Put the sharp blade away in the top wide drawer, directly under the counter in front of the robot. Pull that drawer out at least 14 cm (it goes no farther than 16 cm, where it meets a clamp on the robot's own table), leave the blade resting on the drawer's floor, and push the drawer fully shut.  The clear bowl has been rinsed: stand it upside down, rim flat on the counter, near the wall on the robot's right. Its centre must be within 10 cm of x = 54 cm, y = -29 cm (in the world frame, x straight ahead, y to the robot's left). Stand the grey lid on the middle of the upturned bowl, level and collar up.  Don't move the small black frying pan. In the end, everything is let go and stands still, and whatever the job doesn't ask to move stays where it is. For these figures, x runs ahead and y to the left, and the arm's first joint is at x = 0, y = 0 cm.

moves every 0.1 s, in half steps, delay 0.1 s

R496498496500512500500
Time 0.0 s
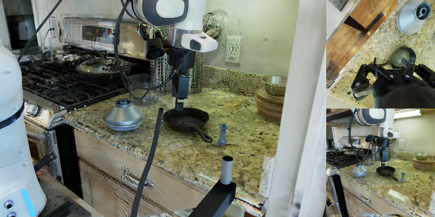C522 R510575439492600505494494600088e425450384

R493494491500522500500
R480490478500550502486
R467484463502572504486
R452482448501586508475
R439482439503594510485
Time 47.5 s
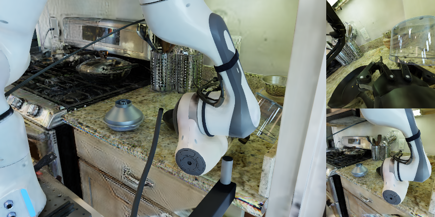C522 R558589451550510586578540451049e474475383

R479502488485500511500
R477502486485500513500
R477502486485500515500
R477502486485500515500
R477502486485502515500
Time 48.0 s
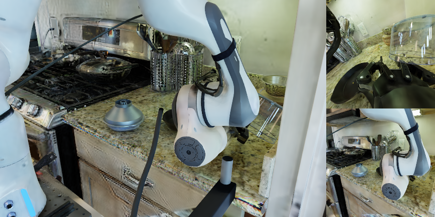C522 R557591449549519585576538448049e471472383

R475502484485502515500
R475504484483502515500
R475504484483502517500
R475504482480502518500
R475506482480502518500
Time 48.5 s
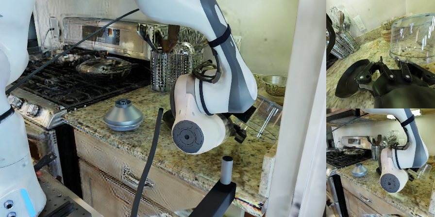C522 R554592447547531582574537444049e467468385

R475510482478502520500
R477514482476504524500
R478516480474504526500
R479516482472506528500
R482512480474508526500
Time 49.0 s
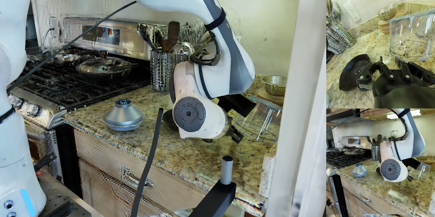C522 R551596445543548576569536438049e462465387

R484508479476508526500
R482504472482508521500
R481500466487506515500
R477498460489506511500
R470500455491504511500
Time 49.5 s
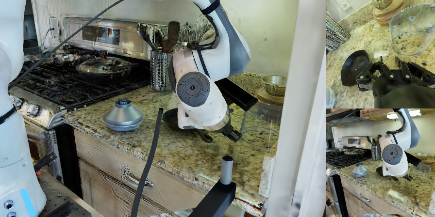C522 R549597441538563568564535432049e459463389

R469498457493504509500
R471496463495504508500
R476496474498504506500
R481496482498504506500
R485498487500504506500
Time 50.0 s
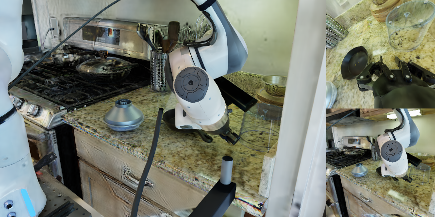C522 R546597436537566565563534430049e456461388

R487498489500504504500
R489498491
R489498491
R491498491
R495496494
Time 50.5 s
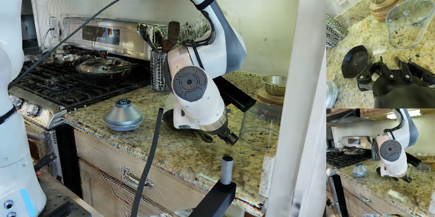C522 R545597435537567565562535429049e456461388

R496498496
hold
hold
hold
hold
